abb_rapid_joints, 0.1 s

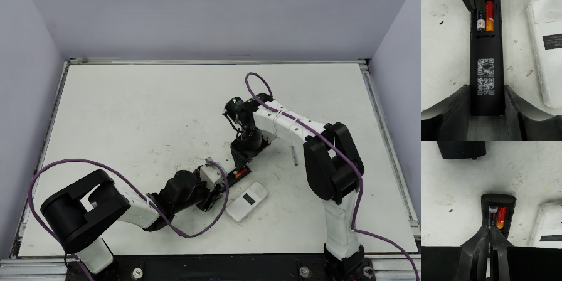R joints 33 120 93 -65 2 85, 306 -67 41, -1 -5 -100, -78 -62 3, 0. L joints -51 96 23 45 3 0, 235 11 19, 53 -71 -46, -80 -60 0, 40. Camera -153 26 947, 51 0 -86, -1 -100 0
T_ROB_R: MoveAbsJ [33.0,120.2,92.9,-65.2,2.4,85.0], vmax, fine, tool0;
T_ROB_R: g_MoveTo 0.0;
T_ROB_L: MoveAbsJ [-50.9,95.6,23.2,44.7,2.5,0.1], vmax, fine, tool0;
T_ROB_L: g_MoveTo 40.0;

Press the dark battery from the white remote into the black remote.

T_ROB_R: MoveAbsJ [33.0,123.3,92.3,-64.6,3.2,85.0], vmax, fine, tool0;
T_ROB_L: MoveAbsJ [-50.8,96.4,22.4,40.6,2.1,0.1], vmax, fine, tool0;
T_ROB_L: g_MoveTo 19.7;
